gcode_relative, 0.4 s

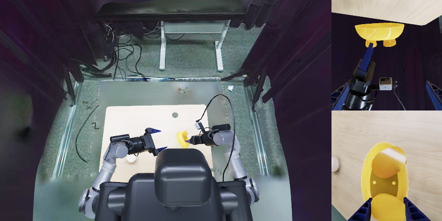R 330 -122 170, 21 62 -75, 31 -77 -55, 41. L 314 43 267, 28 -79 -54, 94 34 0, 102. Camera 36 11 1365, 39 1 -92, -2 -100 -2

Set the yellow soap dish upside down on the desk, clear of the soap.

T1 G91 G1 X-1.9 Y-5.4 Z-23.7 A-14.5 B-5.4 C1.6 S34.3
T2 G91 G1 X0.1 Y-0.8 Z0.0 A0.0 B0.0 C0.0 S103.4
